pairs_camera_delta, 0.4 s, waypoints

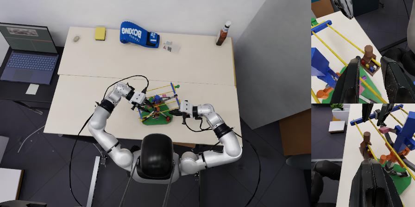R 74 45 862, -91 7 41, 8 -94 34, 0. L -27 27 870, 78 55 30, -49 84 -25, 24. Camera 1079, 1 -33 -94

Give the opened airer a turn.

R: position x=+0 y=+0 z=+0 | L: position x=-2 y=-4 z=-4 rotation rx=+0.1 ry=+0.4 rz=-0.2 grip=+1
